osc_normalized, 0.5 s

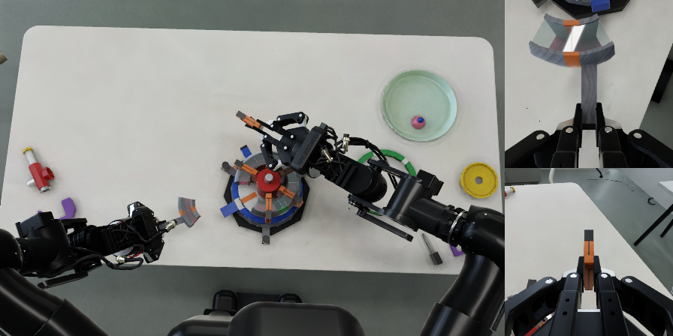R 464 29 256, 51 72 -47, 86 -47 21, 12. L 263 239 113, 26 -34 -90, -91 -39 -11, 15. Camera 140 29 1358, 21 1 -98, 5 -100 0

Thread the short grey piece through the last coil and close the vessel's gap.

[-0.214, 0.376, -0.123, 0.021, 0.046, 0.068, 1.00, 0.000, 0.000, 0.000, 0.000, 0.000, 0.000, 1.00]
